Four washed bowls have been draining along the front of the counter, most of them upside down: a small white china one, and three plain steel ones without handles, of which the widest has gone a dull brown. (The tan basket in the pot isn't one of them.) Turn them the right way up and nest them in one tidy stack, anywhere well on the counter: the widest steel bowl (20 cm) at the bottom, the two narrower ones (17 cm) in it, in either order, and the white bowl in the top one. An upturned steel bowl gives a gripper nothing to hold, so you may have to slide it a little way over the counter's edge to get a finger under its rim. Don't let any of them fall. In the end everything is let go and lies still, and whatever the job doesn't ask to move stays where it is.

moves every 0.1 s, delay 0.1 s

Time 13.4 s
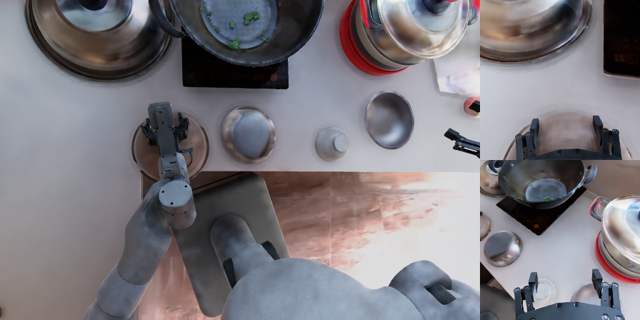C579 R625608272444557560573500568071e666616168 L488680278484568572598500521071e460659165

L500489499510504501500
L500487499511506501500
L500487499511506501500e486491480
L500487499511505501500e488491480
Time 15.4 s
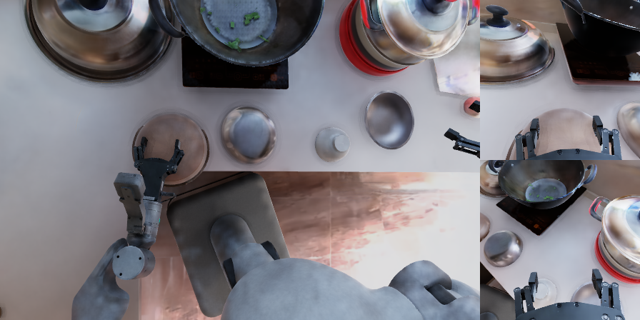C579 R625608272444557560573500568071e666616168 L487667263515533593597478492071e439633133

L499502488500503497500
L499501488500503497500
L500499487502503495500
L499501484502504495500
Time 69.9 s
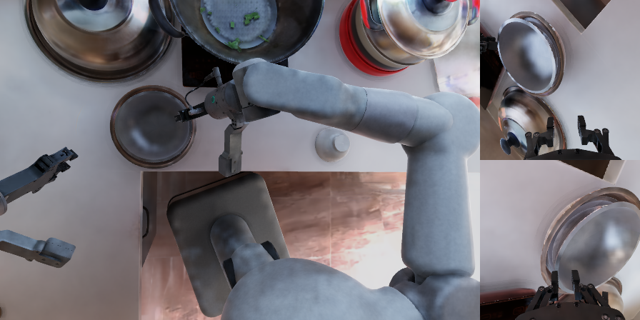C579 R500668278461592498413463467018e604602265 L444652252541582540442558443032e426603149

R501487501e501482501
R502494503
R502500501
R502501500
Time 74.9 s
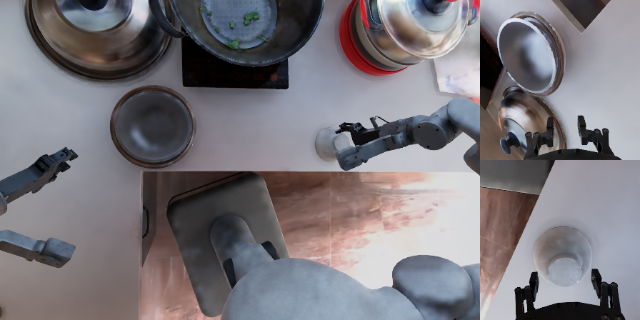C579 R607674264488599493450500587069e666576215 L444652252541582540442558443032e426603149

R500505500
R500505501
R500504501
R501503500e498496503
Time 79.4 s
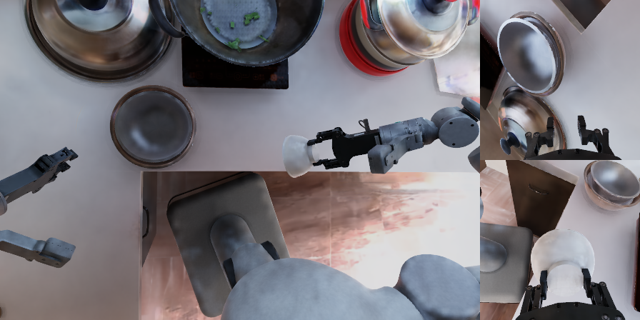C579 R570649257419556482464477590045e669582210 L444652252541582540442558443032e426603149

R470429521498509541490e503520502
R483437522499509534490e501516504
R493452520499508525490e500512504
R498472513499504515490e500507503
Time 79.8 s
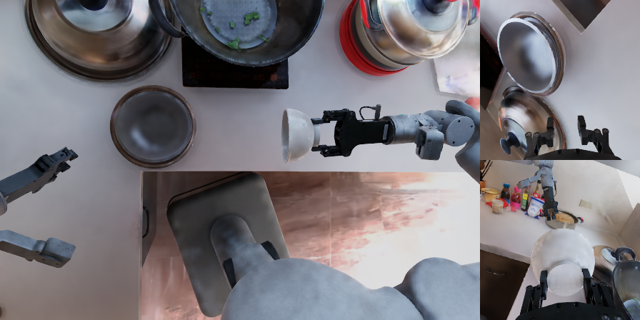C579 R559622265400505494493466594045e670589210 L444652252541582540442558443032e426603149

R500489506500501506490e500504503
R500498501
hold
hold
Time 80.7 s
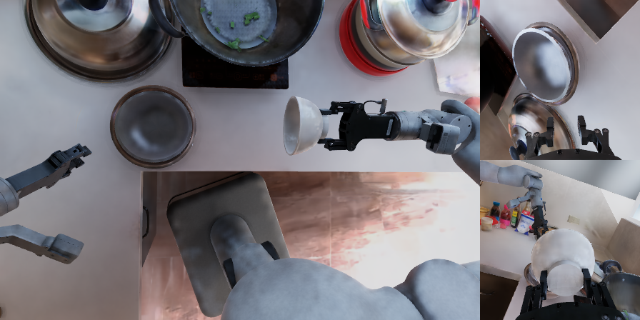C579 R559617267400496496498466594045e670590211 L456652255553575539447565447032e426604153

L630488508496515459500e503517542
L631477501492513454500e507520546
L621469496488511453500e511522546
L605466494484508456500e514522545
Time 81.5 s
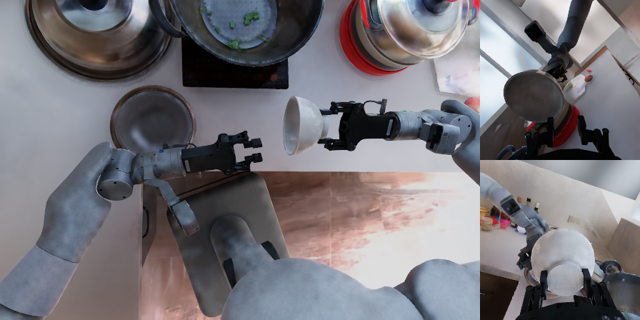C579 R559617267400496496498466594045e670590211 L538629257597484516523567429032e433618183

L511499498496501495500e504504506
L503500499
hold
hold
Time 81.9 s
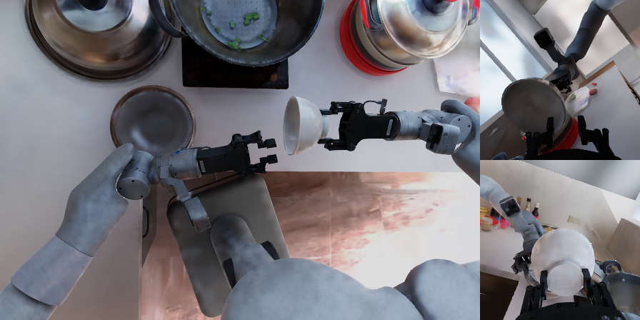C579 R559617267400496496498466594045e670590211 L543628256596477516527561425032e436620187

hold
L511499502e503502506
L530495506e510506515
L535493505e512507517
L520494501e506504509
L505498500
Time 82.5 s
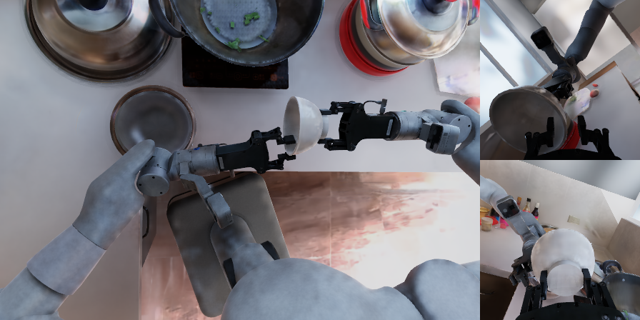C579 R559617267400496496498466594045e670590211 L553626258596477516527561425032e439622191

hold
hold
hold
L500500500500499501469
L500500500500500501469
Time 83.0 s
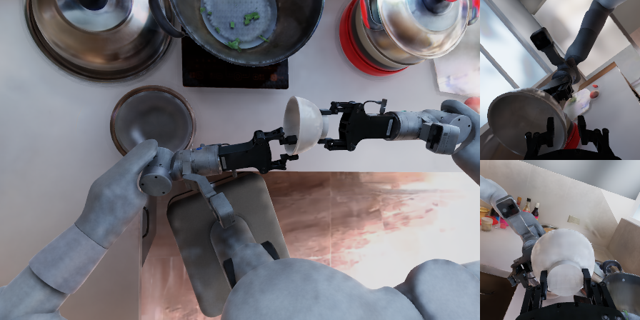C579 R559617267400496496498466594045e670590211 L553626258596477516527561425026e439622192

L500500500500500500480
hold
hold
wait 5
R500500501500501500526
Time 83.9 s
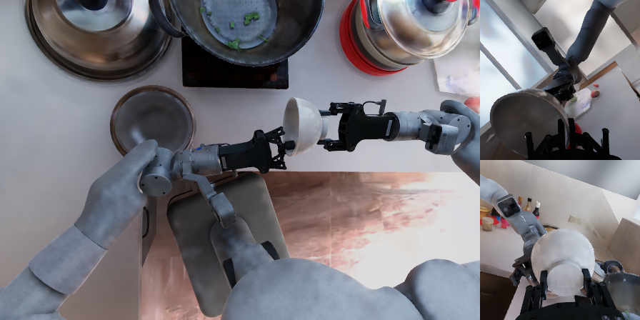C579 R559617267400496496497466594045e670590211 L552625258596477517528561426005e439622191

R500500501500501500526
R500500500500500500523
R500502498500499499507 L499497500
R500502499 L499497501
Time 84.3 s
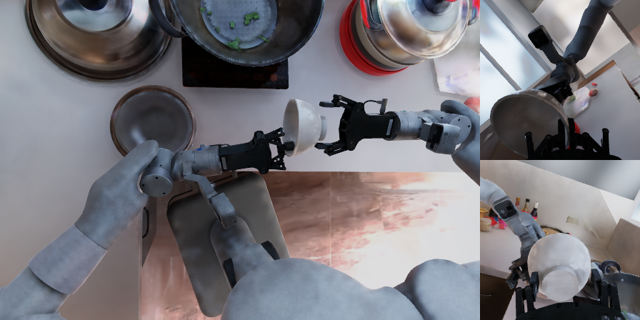C579 R559617267400495497498466594069e670590211 L553627258596478517527561425005e439622191

L499497501
L500498501
hold
hold
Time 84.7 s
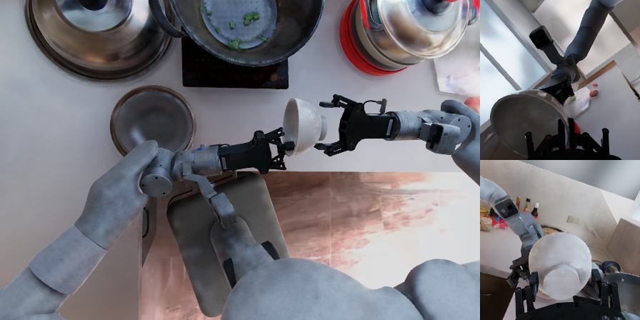C579 R559617267400496496498466594069e671590211 L553626258596478517527561425004e439622191

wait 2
R508501500e501498497
R525501501e502493491
R540501503e502489486
R536502504e502491488
R518503503e500496495
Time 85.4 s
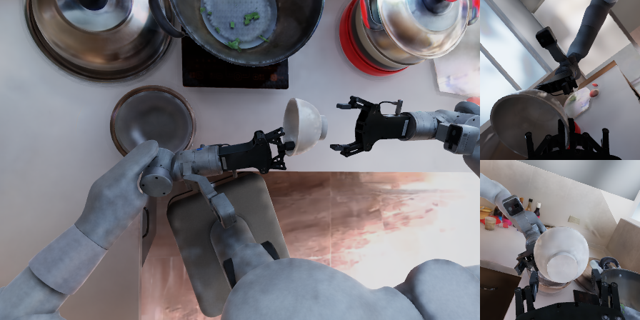C579 R569617267400496496497466594069e671588207 L553626258596478517527561425004e439622191

R504501501
hold
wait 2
L499503498502501503497e499497501
L498512493506505510497e498489503
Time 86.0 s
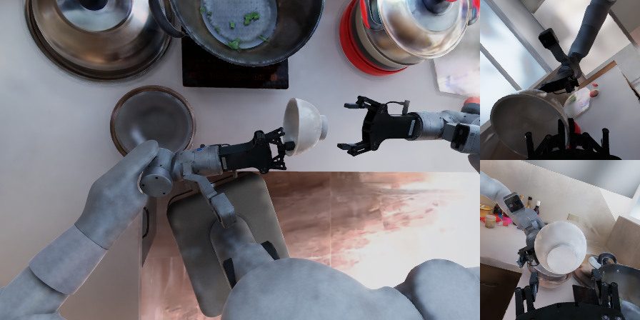C579 R572618267400496496498466594069e671587206 L553626258596478516527561426004e439621192

L494526489511510521497e496477507
L483539490516512531497e495466508
L465548495519514539497e494457507
L442553503519513545497e495451505
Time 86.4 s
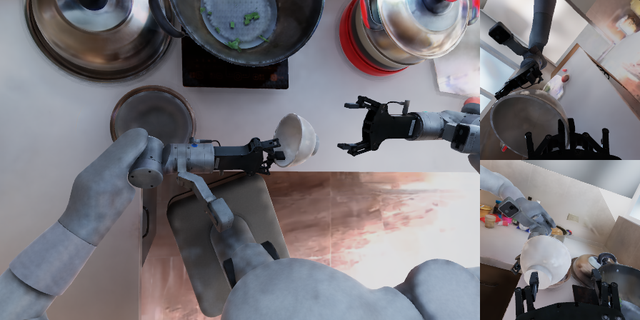C579 R572618267400496496498466594069e671586206 L548639253600510500492577437004e437612194

L418550515519511550497e496447501
L397538523517509552497e498447497
L384518529515505550497e500449493
L381499529513502546497e501454489
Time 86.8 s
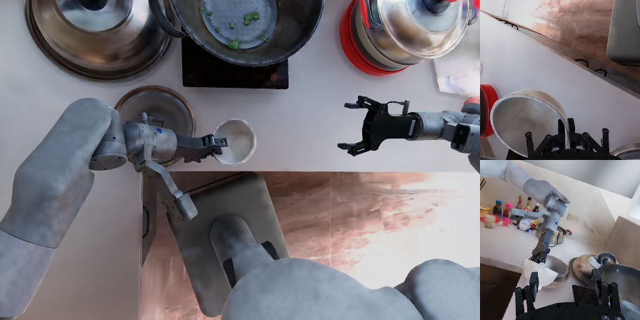C579 R572618268400496496498466594069e671586206 L513659258568573495431561462004e436592194

L391485525510499539497e502461488
L414479518508498530497e502471489
L446483510505498518497e501482492
L477492504502499507497e500493496
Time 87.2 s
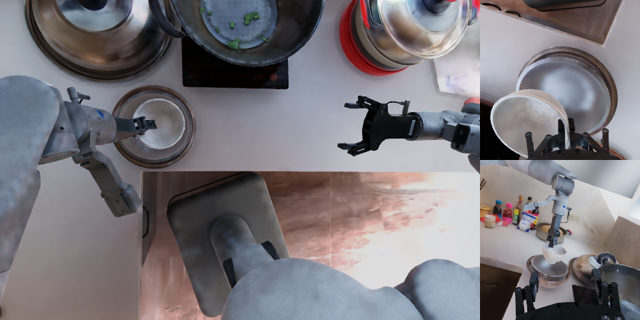C579 R572618268400496496498466594069e671586206 L475655267525597507408525469004e437579191

L493498501
L496500500
L497501500
L497500500
L497500500
L498500500
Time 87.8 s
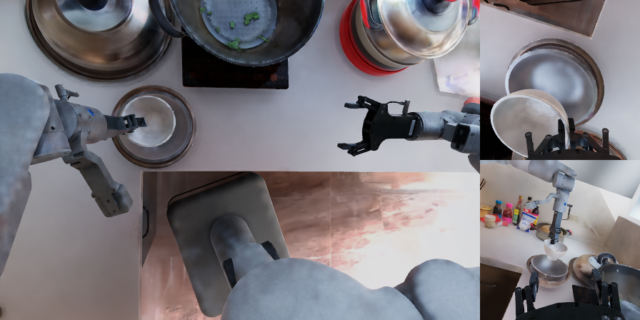C579 R572618268400496496498466594069e671586206 L472653268521597508408522469004e437577190

hold
hold
L499507500e500503501
L499524501e498512503
L501545501500499499497e496523506
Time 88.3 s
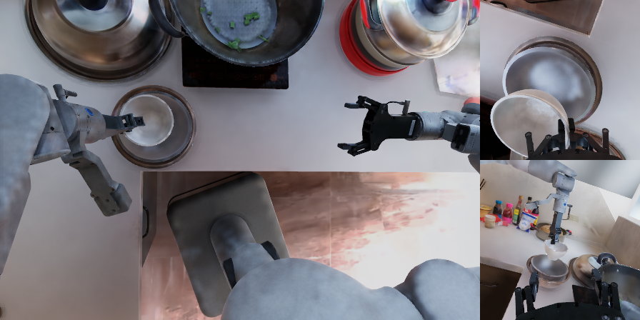C579 R572618268400496496498466594069e671586206 L471655269520598509408522469004e437578190

L504556499e496530506
L505552496e497529505
L506536496e498520503
L505516497e499509500
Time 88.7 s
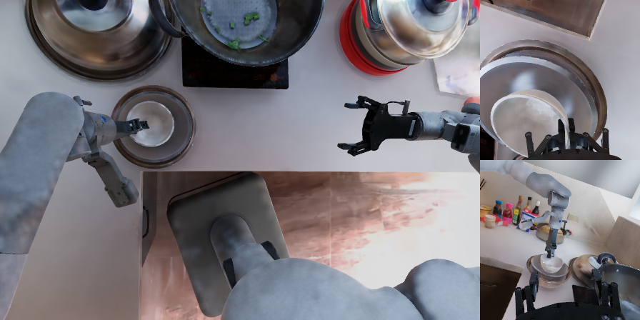C579 R572618268400496496498466594069e671586206 L471674268520598509408522468004e435587192

L503504499
L502500500
hold
L502501500
L502501500
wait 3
L500499500501501500521
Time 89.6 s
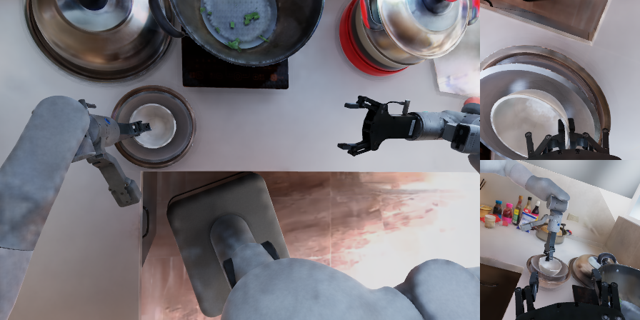C579 R572618268400496496498466594069e671586206 L471677268521597508408522468004e435589192

L500498500501501500521
L499494499500500500517
L498490498
L497486499
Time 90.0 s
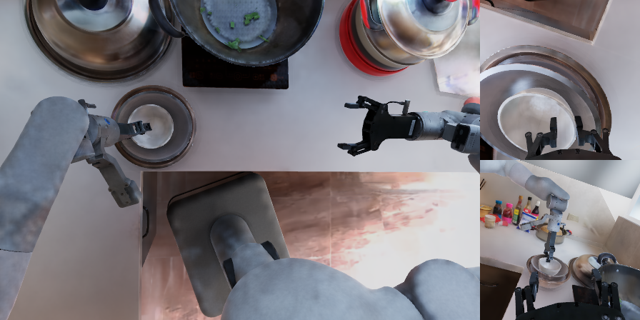C579 R572618268400496496498466594069e671586206 L472675268521597509408523468024e435589192

L498485499
L498489500
L498490500
L499487499
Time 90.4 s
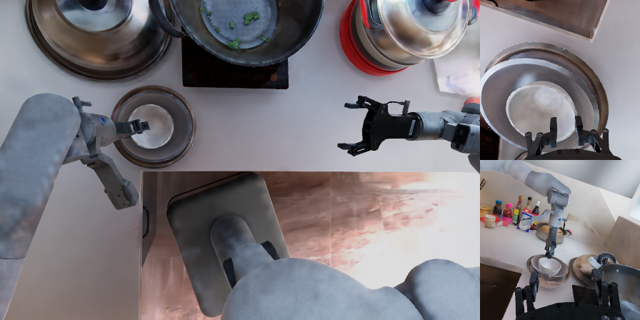C579 R572618268400496496498466594069e671586206 L471670268521597509408523468024e435586191

L499488500
L498489500
L498487499
L498488500
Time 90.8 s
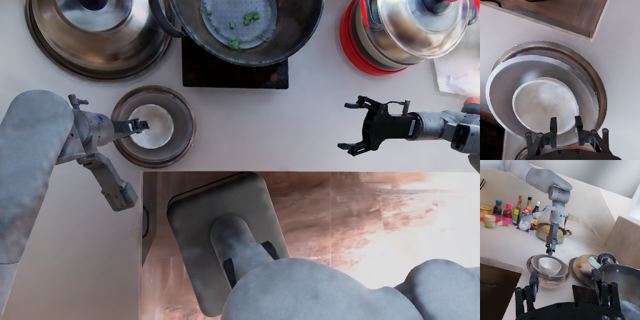C579 R572618268400496496498466594069e671586206 L471666268521597509408523468024e435584190

L498488500
L498487499
L498489500
L498495500
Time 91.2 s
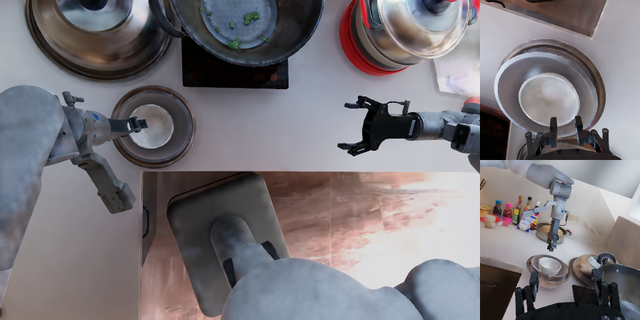C579 R572618268400496496498466594069e671586206 L471661268521597509408523468024e435582190

hold
hold
hold
hold
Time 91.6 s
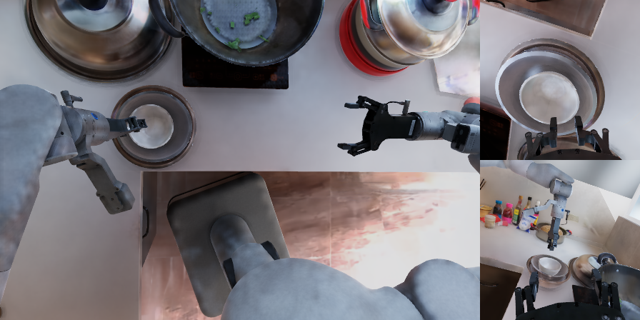C579 R572618268400496496498466594069e671586206 L471660268521597509408523468024e435581190

hold
hold
hold
hold
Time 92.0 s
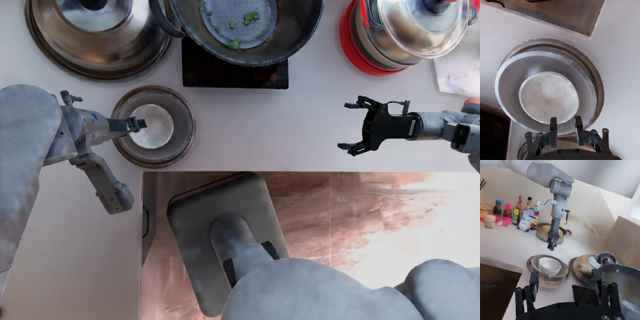C579 R572618268400496496498466594069e671586206 L471660268521597509408523468024e436581190

hold
hold
hold
hold
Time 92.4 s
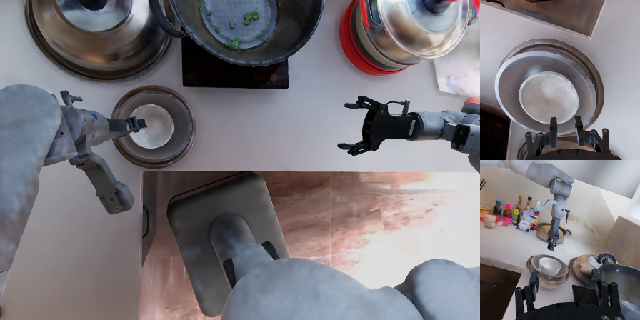C579 R572618268400496496498466594069e671586206 L471660268521597509408523468024e436581190

done
